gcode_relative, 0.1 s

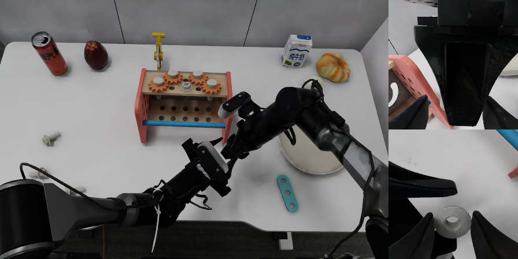R 263 -101 169, -6 43 -90, 69 -64 -35, 32. L 258 -87 163, 69 -63 -35, -72 -65 -25, 48. Camera -2 -5 851, 41 -1 -91, 3 -100 3

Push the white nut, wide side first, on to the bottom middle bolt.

T1 G91 G1 X0.0 Y0.0 Z0.0 A0.0 B0.0 C0.0 S0.0
T2 G91 G1 X0.1 Y0.3 Z-0.2 A0.0 B0.0 C0.0 S47.7
